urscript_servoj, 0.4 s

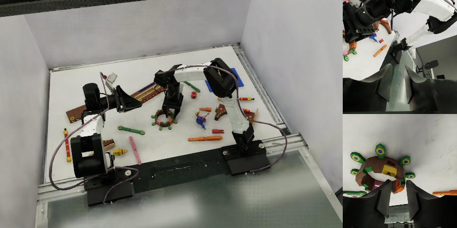R joints 42 119 87 -56 0 66, 263 -30 35, 1 1 -100, -42 -91 -2, 29. L joints -3 57 28 16 76 -48, 194 126 244, 20 -98 -6, -46 -15 88, 24. Camera -595 162 1148, 61 -14 -78, -22 -98 0
servoj([0.7275, 2.0814, 1.5100, -0.9787, -0.0084, 1.1590]) # right
rq_move(170) # right
servoj([-0.0521, 0.9940, 0.4872, 0.2740, 1.3201, -0.8427]) # left
rq_move(184) # left

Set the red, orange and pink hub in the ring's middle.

servoj([0.5911, 1.9853, 1.6214, -1.1022, 0.0330, 0.9115]) # right
rq_move(87) # right
rq_move(185) # left
